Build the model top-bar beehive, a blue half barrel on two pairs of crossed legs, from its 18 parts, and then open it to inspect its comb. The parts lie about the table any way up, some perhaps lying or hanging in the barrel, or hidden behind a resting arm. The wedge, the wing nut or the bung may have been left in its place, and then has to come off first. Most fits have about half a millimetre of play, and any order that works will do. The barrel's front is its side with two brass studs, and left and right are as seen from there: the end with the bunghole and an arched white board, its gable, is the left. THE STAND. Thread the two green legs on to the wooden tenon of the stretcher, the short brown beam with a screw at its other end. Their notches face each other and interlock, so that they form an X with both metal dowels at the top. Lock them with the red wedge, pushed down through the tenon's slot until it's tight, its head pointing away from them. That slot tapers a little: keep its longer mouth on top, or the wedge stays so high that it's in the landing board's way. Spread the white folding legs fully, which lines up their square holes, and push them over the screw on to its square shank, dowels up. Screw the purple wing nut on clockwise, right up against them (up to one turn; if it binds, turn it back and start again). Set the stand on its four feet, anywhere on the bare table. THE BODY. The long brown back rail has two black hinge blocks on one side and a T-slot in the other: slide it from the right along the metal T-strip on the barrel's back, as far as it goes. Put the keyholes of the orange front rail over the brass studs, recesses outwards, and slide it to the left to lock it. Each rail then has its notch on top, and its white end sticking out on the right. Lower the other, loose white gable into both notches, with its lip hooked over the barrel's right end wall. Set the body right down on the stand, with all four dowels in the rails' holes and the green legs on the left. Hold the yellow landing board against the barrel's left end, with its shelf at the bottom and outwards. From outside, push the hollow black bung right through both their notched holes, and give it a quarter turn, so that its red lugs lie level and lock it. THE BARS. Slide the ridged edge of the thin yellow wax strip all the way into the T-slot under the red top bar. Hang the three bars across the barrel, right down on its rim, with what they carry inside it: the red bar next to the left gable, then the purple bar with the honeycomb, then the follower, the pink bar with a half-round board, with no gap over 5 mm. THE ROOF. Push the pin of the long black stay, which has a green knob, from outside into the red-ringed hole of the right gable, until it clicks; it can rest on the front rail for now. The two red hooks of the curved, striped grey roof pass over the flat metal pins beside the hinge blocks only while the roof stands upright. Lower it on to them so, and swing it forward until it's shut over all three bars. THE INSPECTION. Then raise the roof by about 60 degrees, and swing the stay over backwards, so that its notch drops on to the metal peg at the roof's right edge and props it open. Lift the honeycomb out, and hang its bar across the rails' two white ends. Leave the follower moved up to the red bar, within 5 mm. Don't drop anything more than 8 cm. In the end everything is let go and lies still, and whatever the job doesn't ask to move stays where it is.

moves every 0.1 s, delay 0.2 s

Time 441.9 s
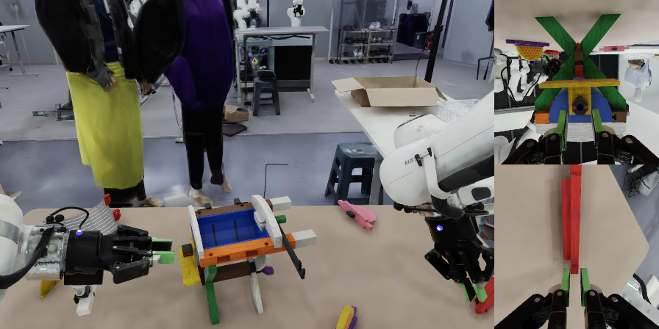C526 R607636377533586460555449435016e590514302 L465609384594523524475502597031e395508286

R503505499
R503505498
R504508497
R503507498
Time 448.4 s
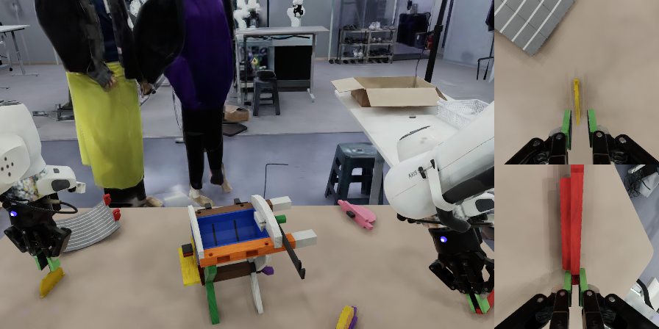C526 R609639375533586461555448435011e590515303 L395630399498600501598502479021e394510295

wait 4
L499507499
L498513497
L499513499
L500510501
L500508502
L500510501500500499500
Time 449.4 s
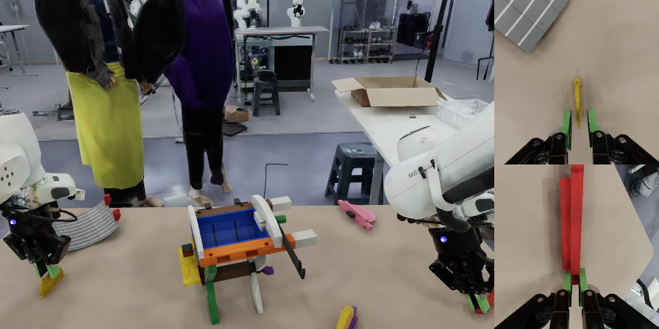C526 R609639375533586461555448435011e590515303 L395634398498600501598502480021e394510296

L500507501
L500505502
L500506501
L500509501
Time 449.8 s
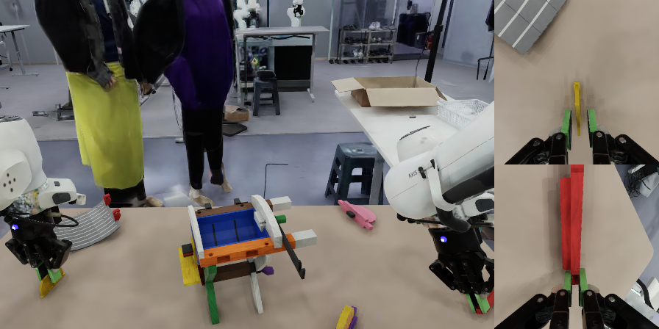C526 R609639375533586461555448435011e590515303 L395637398499600501598501480021e394511298

L500509502
L500504502
hold
L500500501500501500479
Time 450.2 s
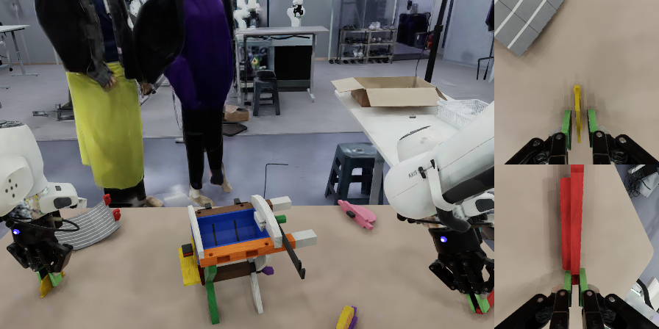C526 R609639375533586461555448435011e590515303 L395640398499600501598501480021e394511299

L500500501500501500479
L500500501500500500482
L500500501500500500491
hold
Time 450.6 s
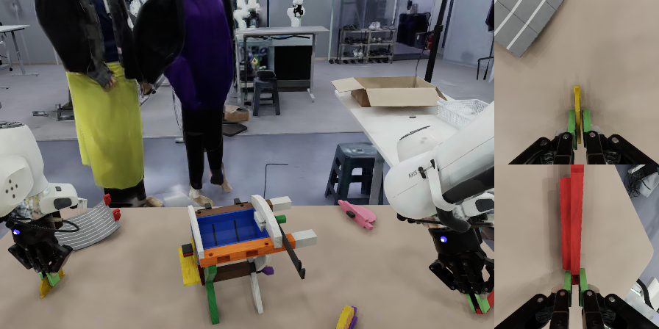C526 R609639375533586461556448435011e590515303 L395640398499600501598501479004e394511299

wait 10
R498487500501500501490 L504485501500500498497
R495473500502499502490 L507471501
R479460498505496508490 L522457501498500493497
R466458494507493512490 L535457501497500490497
